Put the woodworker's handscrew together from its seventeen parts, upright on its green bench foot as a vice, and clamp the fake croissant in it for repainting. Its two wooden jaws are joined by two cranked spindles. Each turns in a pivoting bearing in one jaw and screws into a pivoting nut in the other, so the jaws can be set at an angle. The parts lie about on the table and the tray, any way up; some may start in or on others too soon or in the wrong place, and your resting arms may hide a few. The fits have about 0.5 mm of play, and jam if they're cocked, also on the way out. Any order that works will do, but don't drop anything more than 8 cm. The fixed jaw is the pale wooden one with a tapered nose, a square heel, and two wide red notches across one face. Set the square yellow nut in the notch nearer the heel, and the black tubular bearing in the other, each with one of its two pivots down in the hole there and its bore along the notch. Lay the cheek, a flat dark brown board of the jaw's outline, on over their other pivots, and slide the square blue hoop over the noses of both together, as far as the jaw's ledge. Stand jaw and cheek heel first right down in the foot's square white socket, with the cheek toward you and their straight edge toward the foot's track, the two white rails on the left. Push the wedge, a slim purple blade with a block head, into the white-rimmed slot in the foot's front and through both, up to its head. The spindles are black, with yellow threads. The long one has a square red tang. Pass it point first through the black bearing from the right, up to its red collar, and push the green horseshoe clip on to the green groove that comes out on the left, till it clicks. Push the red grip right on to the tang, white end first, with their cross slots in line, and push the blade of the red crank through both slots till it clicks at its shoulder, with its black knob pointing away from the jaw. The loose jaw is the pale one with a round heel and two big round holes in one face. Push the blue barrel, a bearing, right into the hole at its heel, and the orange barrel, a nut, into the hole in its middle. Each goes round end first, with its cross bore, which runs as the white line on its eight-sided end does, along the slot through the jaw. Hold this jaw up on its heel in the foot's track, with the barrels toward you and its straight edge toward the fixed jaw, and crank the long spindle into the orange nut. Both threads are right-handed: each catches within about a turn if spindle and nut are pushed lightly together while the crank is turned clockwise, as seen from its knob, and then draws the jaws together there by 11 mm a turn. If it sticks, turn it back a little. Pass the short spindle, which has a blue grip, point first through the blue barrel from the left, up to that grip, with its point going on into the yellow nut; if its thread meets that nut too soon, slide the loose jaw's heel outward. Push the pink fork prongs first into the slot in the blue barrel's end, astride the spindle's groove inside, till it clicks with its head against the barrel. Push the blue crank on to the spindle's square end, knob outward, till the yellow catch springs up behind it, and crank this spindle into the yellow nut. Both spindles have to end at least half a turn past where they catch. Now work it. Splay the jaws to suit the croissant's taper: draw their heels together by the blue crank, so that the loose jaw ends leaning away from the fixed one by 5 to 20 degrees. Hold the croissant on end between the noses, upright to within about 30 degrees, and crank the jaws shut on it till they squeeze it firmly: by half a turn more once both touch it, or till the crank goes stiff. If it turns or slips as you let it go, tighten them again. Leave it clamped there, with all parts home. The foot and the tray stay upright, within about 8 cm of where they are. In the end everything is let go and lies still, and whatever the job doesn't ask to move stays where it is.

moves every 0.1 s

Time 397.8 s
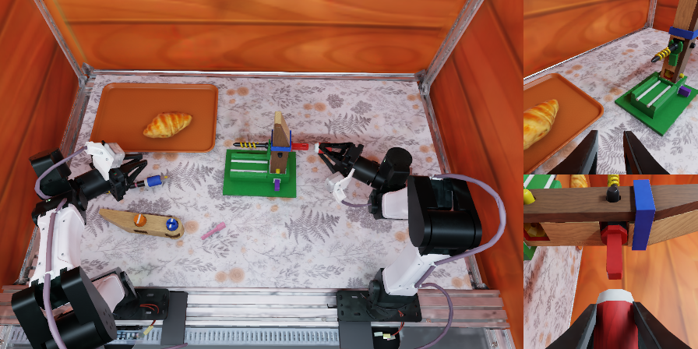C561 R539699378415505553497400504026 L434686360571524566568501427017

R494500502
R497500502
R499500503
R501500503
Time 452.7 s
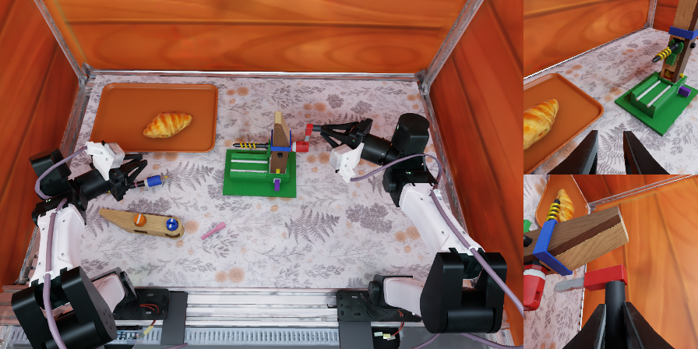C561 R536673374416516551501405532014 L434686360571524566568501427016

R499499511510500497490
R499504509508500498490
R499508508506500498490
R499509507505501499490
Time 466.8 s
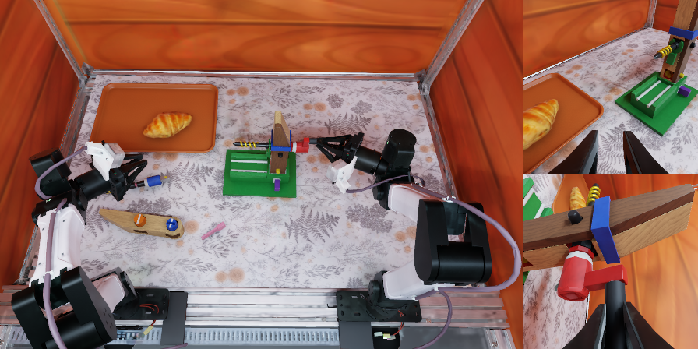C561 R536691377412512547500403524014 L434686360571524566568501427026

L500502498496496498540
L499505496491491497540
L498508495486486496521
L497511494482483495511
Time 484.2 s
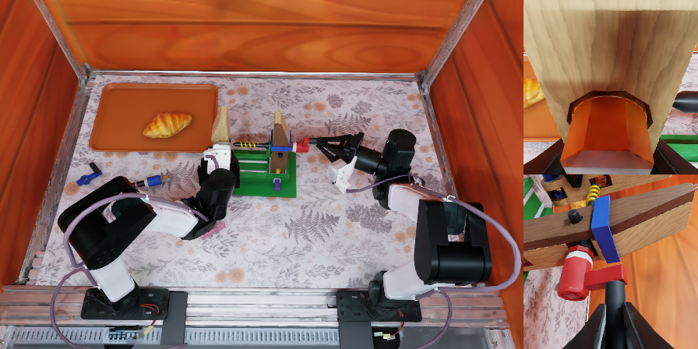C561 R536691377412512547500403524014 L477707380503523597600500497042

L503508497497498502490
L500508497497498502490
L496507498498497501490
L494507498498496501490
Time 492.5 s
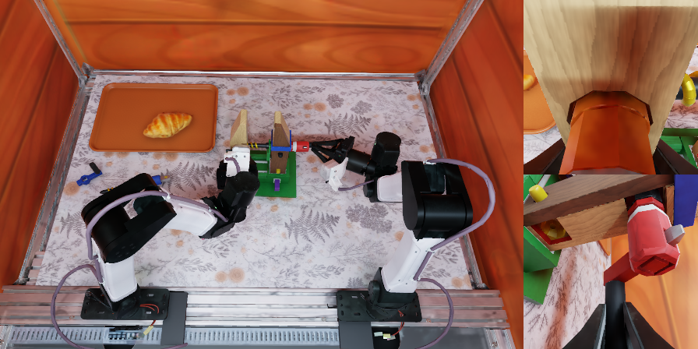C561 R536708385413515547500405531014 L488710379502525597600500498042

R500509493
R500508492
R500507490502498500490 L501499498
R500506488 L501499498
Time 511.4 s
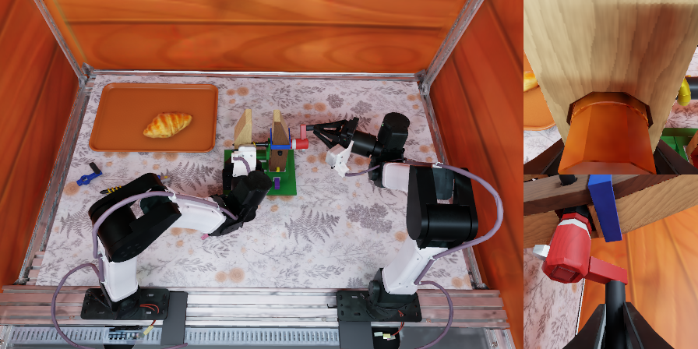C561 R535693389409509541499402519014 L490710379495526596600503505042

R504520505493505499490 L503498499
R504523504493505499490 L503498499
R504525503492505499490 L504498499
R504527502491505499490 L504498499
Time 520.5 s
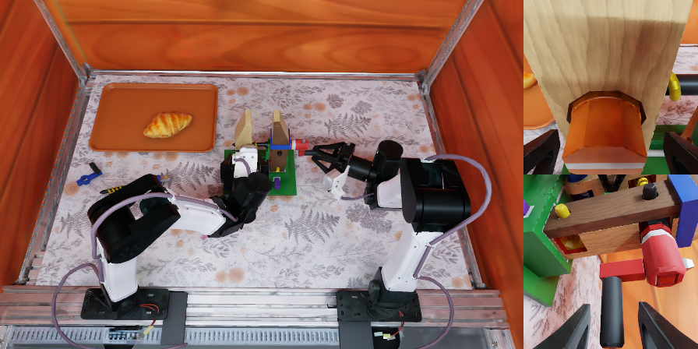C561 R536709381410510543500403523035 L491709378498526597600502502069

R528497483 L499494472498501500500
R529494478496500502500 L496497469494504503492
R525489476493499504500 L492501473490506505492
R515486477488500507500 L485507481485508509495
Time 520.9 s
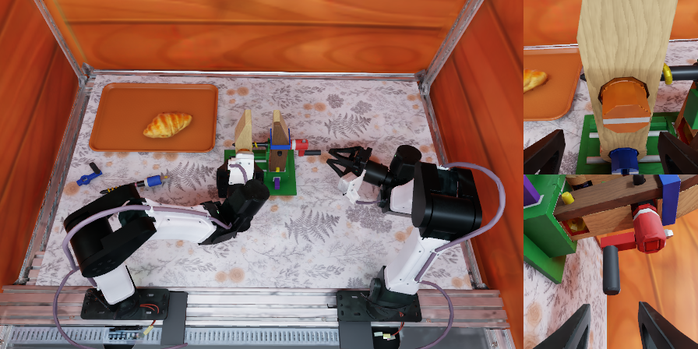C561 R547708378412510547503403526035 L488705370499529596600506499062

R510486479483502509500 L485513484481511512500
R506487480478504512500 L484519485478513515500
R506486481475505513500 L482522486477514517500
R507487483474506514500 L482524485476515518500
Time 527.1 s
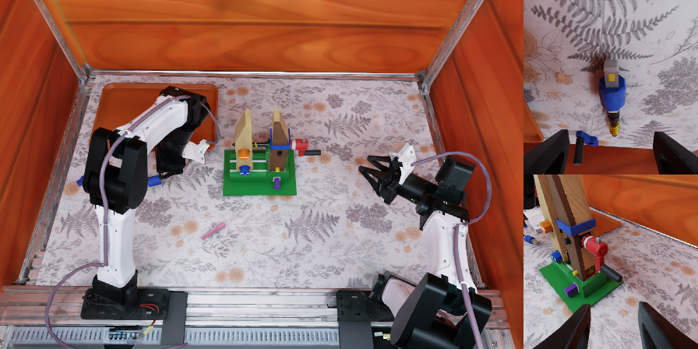C561 R562687360427524564567503575035 L433721372456589489520498402056

L500510500
L500509501
L502507504
L502506506502501497500
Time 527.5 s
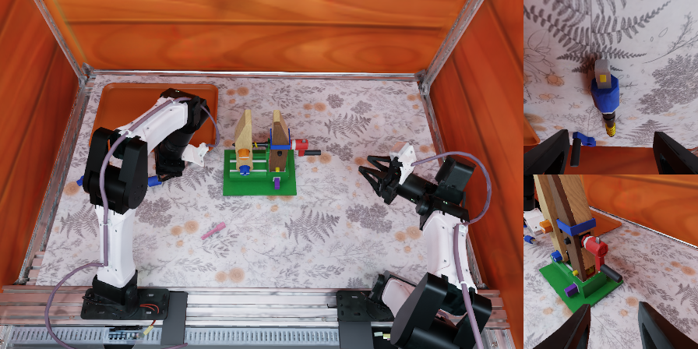C561 R562687360427524564567503575035 L433722370455589488519496402056

L502506506502501497500
L502506506502501497500
L502506506502500497500
L502505505502500498500
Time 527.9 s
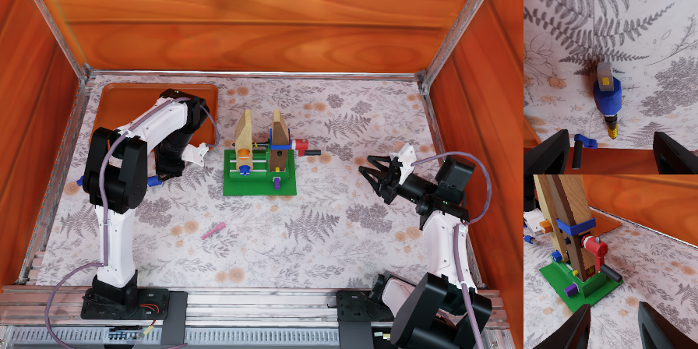C561 R562687360427524564567503575035 L433723371456589489519497402056

L503503504
L502502502
L502501500
hold
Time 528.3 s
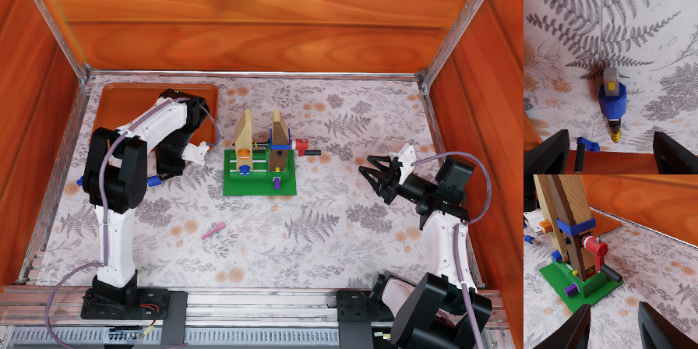C561 R562687360427524564567503575035 L433723372457590490519498402056

hold
hold
L497507499501499501500
L494513498502498501500
L491519498503497502500
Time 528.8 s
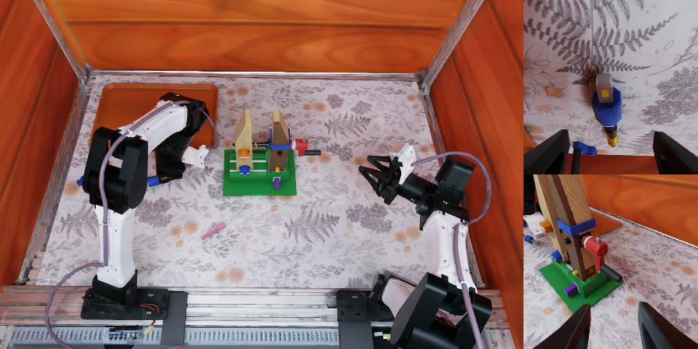C561 R562687360427524564567503575035 L432726370457589488519496402056

L489518502505497502500
L490514506506497501500
L490511507506497501500
L491508508506498502500
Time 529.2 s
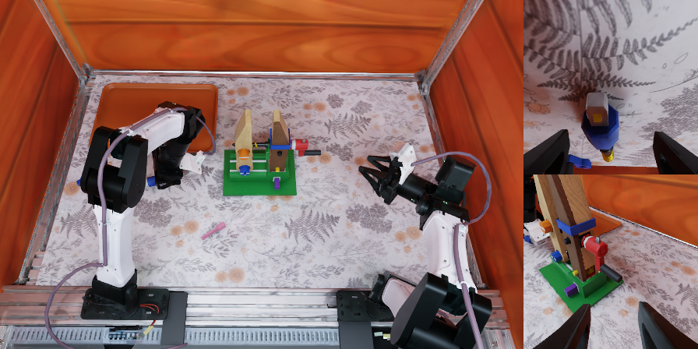C561 R562687360427524564567503575035 L430732369457590488521497402056

L492507506505499502500
L492505506504499502500
L492503506503500502500
L492503506503500502500
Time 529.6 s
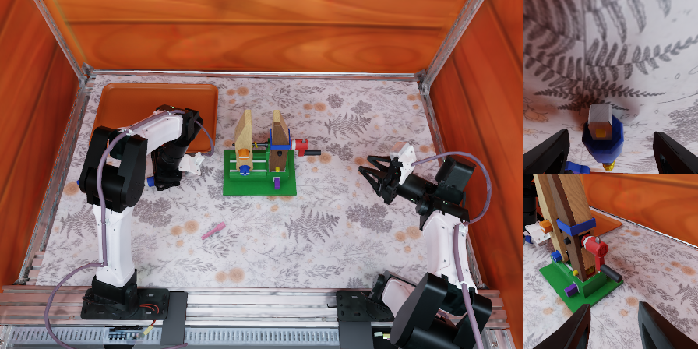C561 R562687360427524564567503575035 L429735369458590489522499403056

L491505504502500503500
L492505503502500503500
L493503503502501503500
L493501504502501503500
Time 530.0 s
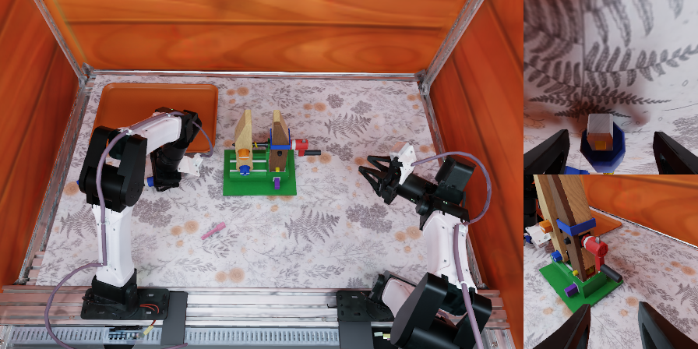C561 R562687360427524564567503575035 L429736369458590490523499403056

L494499504502501503500
L494498504502501503500
L494498504501500503500
L494498503501500503500
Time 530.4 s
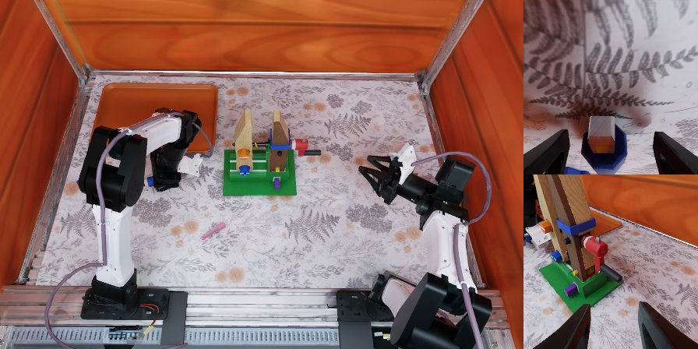C561 R562687360427524564567503575035 L428736370458590490522500403056

L495498503
L496498503
L498499502
hold
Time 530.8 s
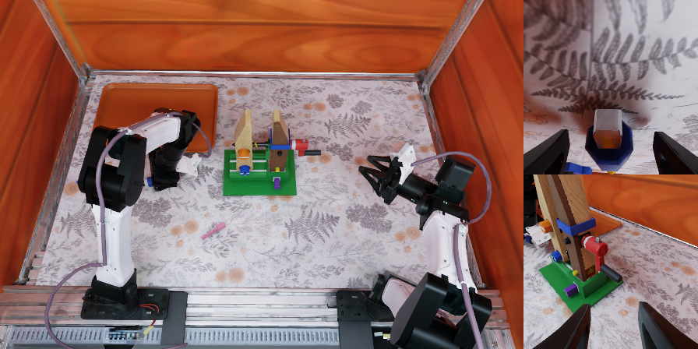C561 R562687360427524564567503575035 L427736370456589491522501403056

hold
hold
L501499501
L501499501
L501499501
L501499502
L501499501
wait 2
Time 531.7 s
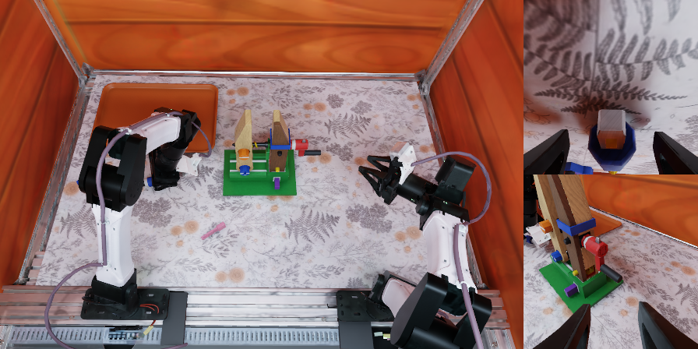C561 R562687360427524564567503575035 L427736370456589491522501403056

hold
L501499500500500500460
L501499500500500500460
L500499500500500500464
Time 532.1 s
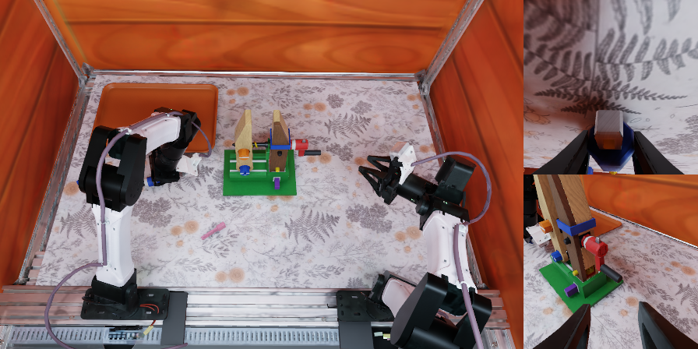C561 R562687360427524564567503575035 L427736370456589491522501403027

L500499500500500500474
L500499500500500500474
L500499500500500500474
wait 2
L500500499
hold
L500495499
L500490499
L500477499
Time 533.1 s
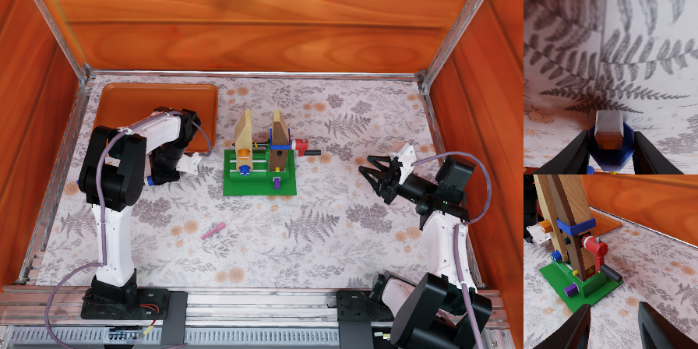C561 R562687360427524564567503575035 L427736371456589491522502403027

L500466498
L499454496501496499490
L499445493503493498490
L499437492507487495490
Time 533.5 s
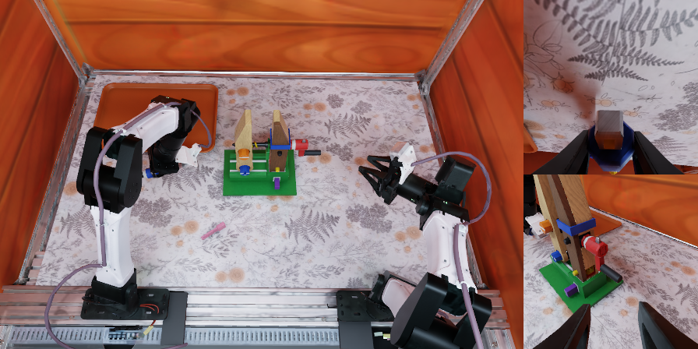C561 R562687360427524564567503575035 L428726373457590493524503403027

L499434491509481493490
L500444490509477492490
L501455488507474491490
L502473486504473489490
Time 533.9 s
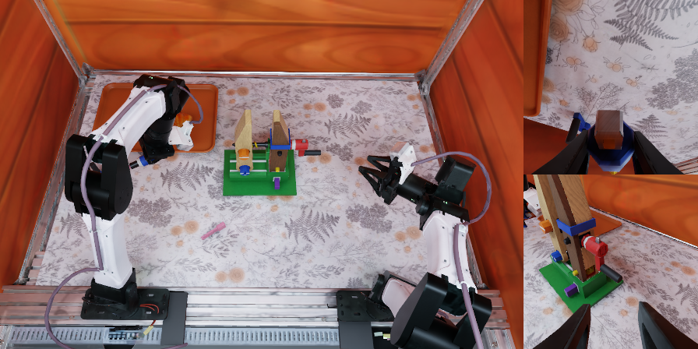C561 R562687360427524564567503575035 L428711374465593494543511410027

L503484487502472487490
L504491489502472486490
L506493492502472486490
L508495494502472485490
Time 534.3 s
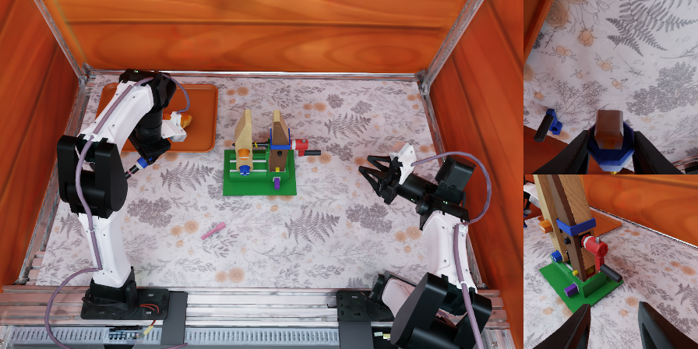C561 R562687360427524564567503575035 L427711373477597488565506424027

L509496496502472485490
L509498497502471485490
L510498498502471485490
L511499499502471484490
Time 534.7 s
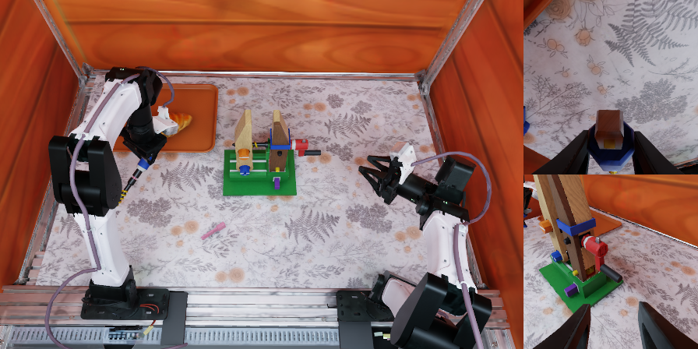C561 R562687360427524564567503575035 L427711372492598485582498443027

L511500501503472484490
L511501502503472484490
L512502502504472484490
L512501504505471483490
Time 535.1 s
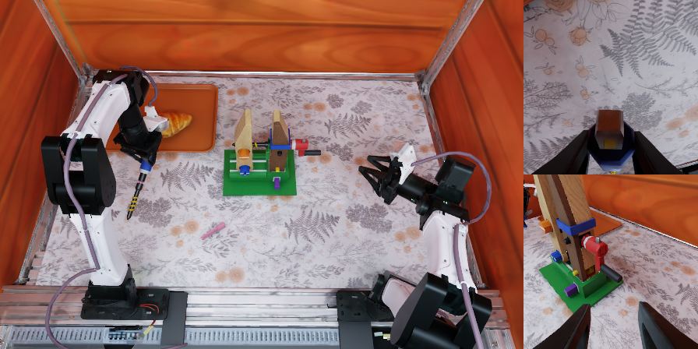C561 R562687360427524564567503575035 L427714372507598483593487466027

L513499505506471483490
L513495508507471483490
L513494509508471483490
L513494510508472483490
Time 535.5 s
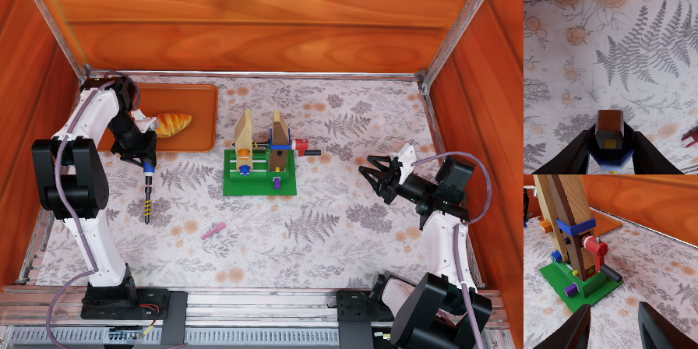C561 R562687360427524564567503575035 L428716372523597488597476492027

L512494510508471483490
L513494512508472483490
L513494513508472483490
L512493514509472483490
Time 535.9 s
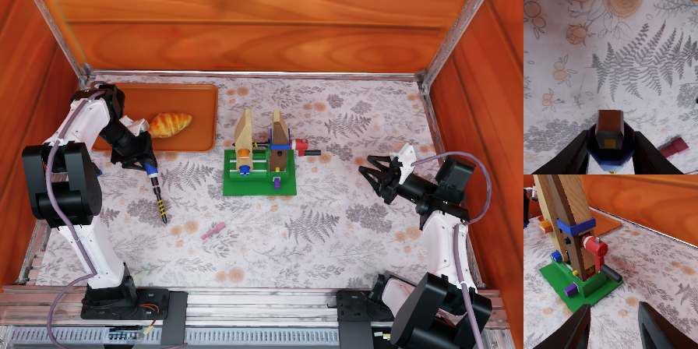C561 R562687360427524564567503575035 L429718372535594497593466517027

L512492514509471483490
L511491515509471483490
L511490517509472483490
L510490518510472482490
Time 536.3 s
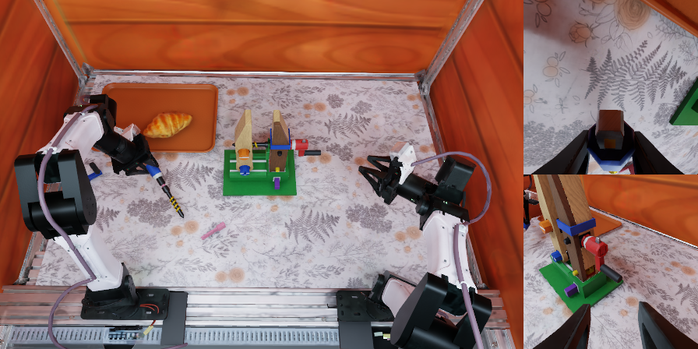C561 R562687360427524564567503575035 L430720372544590508581457540027

L510490518510472482490
L509489518510472482490
L509487520511472482490
L508487521512472483490
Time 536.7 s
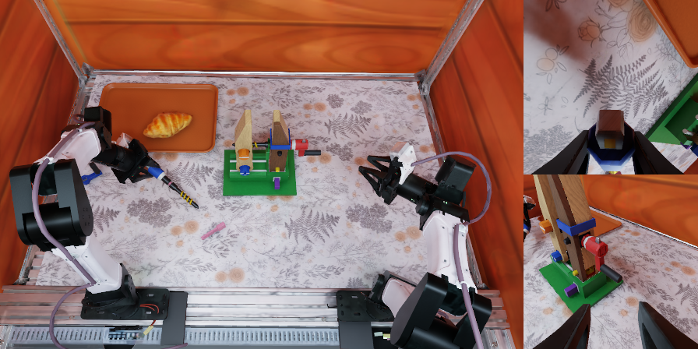C561 R562687360427524564567503575035 L431722372549584521562449560027

L507486521512473483490
L507485522512473483490
L506483523513473483490
L505483522513473483490
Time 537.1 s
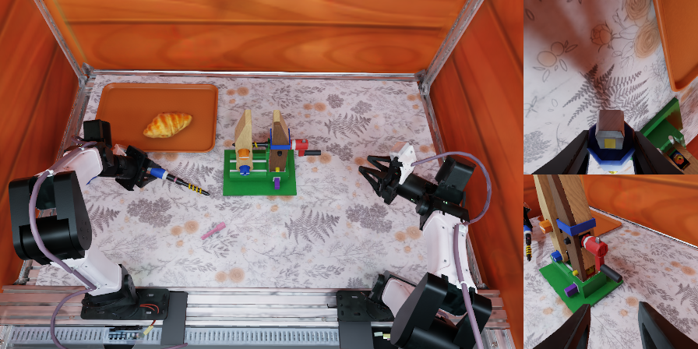C561 R562687360427524564567503575035 L431725373550580534541444572027

L505481522514473483490
L507480523514475483490
L509479524514477485490
L512477523514483488490
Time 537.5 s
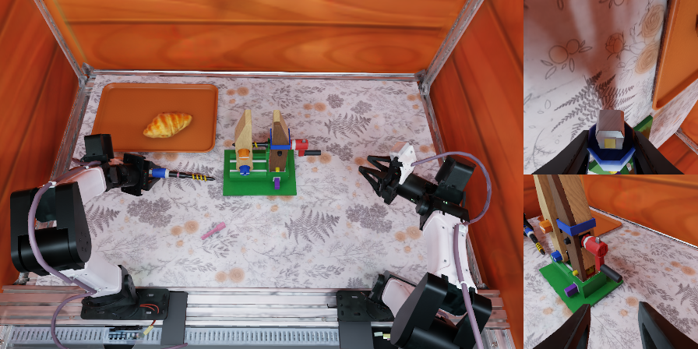C561 R562687360427524564567503575035 L432727374547573549511440579027

L516475522514489492490
L516475520514494495490
L514476517513495496490
L511478514512497497490
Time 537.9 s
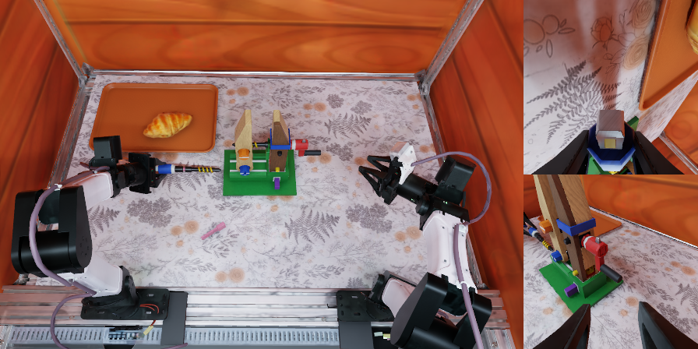C561 R562687360427524564567503575035 L435726376546571554503438578027

L511479512512498497490
L512479512512499498490
L513480511512500498490
L511479511512500498490
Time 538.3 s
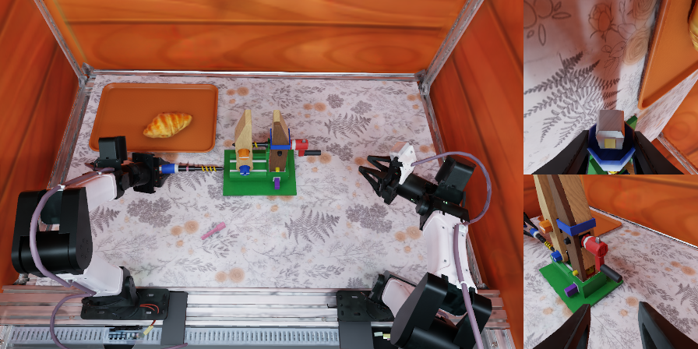C561 R562687360427524564567503575035 L437726376545570555502438578027

L507479511512500498490
L505479510512500498490
L506479510512500498490
L506479510512501498490
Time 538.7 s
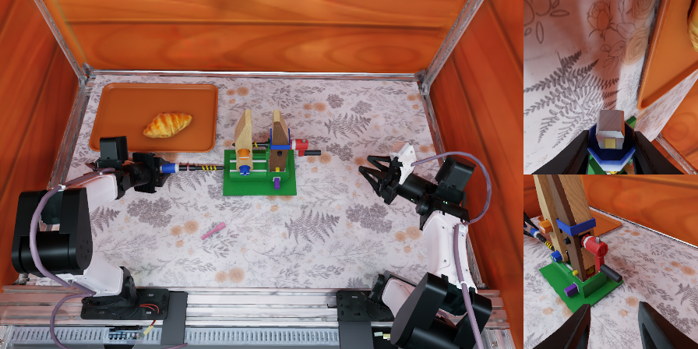C561 R562687360427524564567503575035 L438726377545570555501438578027

L506479510512501498490
L505481510511501498490
L504485509509501498490
L503489508507501499490
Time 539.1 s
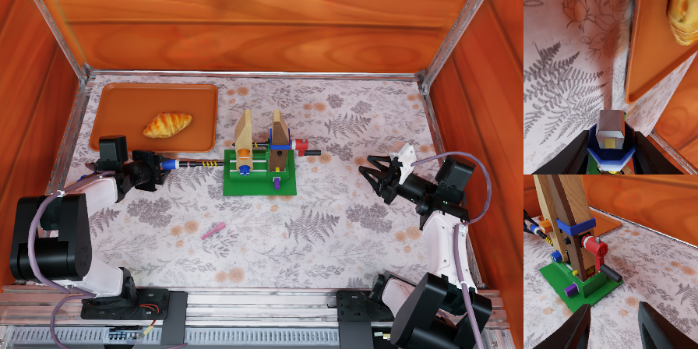C561 R562687360427524564567503575035 L438722378545566560500433574027

L503493505505501499490
L503495503503501499490
L502497501
hold
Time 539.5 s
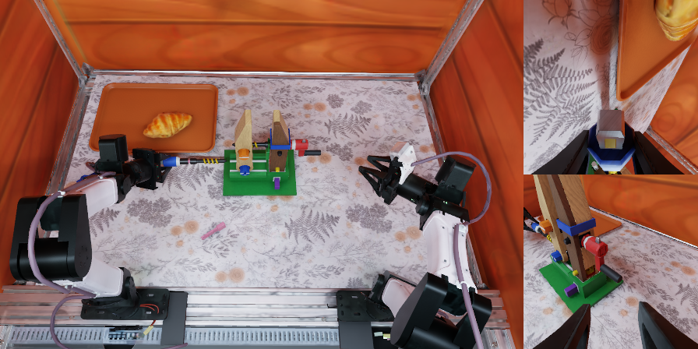C561 R562687360427524564567503575035 L439721379546563562500430571027

hold
hold
R496501500500501501464
R492503500500502501464
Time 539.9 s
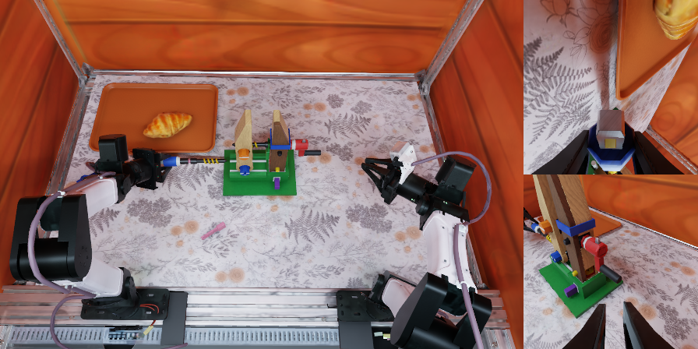C561 R562686360427524564567503574014 L439721379546563562500430571027

R479509500501505501486
R468512500502507501500
R462510503504510501500
R466506509506514502500
